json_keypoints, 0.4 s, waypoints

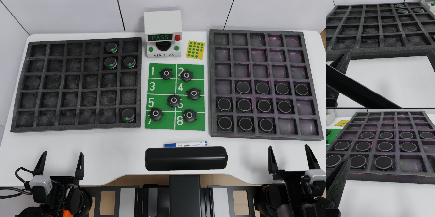R 127 -329 116, 100 0 -6, 0 -100 -2, 102. L 125 323 117, 99 -4 -9, -4 -100 -2, 101. Camera 9 25 790, 35 1 -94, -2 -100 -2
{"right": {"points": [6.8, -329.7, 123.9, 126.5, -268.5, 117.9, 126.5, -390.5, 115.0]}, "left": {"points": [5.5, 327.9, 128.6, 122.2, 262.3, 116.5, 127.4, 383.6, 118.3]}}

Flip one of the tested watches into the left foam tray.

{"right": {"points": [16.9, -329.6, 139.4, 133.2, -281.0, 126.0, 138.3, -362.8, 123.9]}}
